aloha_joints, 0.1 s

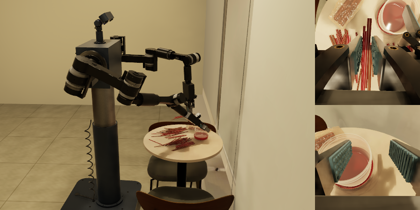R joints -25 84 -56 42 29 36, 628 44 78, 62 45 -64, 59 -81 0, 54. L joints 1 93 -39 95 -87 114, 530 119 148, 8 4 -100, 41 -91 0, 13. Camera 521 -1775 891, -10 93 -34, 99 11 0
[0.014, 1.621, -0.677, 1.665, -1.526, 1.984, 0.15, -0.430, 1.474, -0.977, 0.739, 0.508, 0.635, 0.63]

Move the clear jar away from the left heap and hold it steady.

[0.017, 1.617, -0.681, 1.665, -1.525, 1.982, 0.00, -0.457, 1.505, -0.929, 0.718, 0.483, 0.635, 0.51]
